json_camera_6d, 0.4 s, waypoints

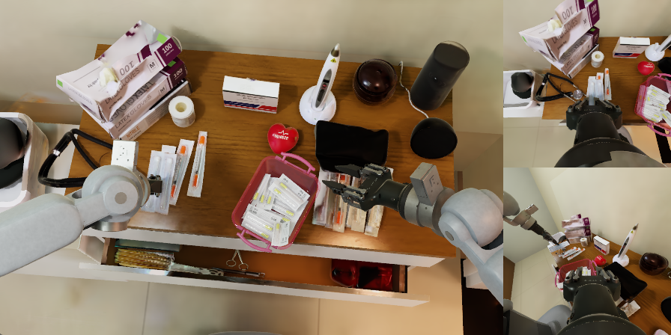R 160 15 1169, -67 -24 70, 65 -64 40, 41. L -215 26 1250, 4 -7 100, 100 9 -3, 17. Camera 1305, 0 -31 -95
{"right": {"position": [0.160, 0.015, 1.169], "rotation": [-0.352, -0.727, -0.589, 0.652, -0.642, 0.403], "gripper": 0.041}, "left": {"position": [-0.215, 0.026, 1.250], "rotation": [0.089, -0.993, -0.072, 0.995, 0.092, -0.029], "gripper": 0.017}}

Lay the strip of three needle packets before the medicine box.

{"right": {"position": [0.098, 0.039, 1.210], "rotation": [-0.551, -0.720, -0.423, 0.613, -0.693, 0.381], "gripper": 0.041}, "left": {"position": [-0.216, 0.025, 1.250], "rotation": [0.089, -0.993, -0.073, 0.995, 0.091, -0.028], "gripper": 0.000}}
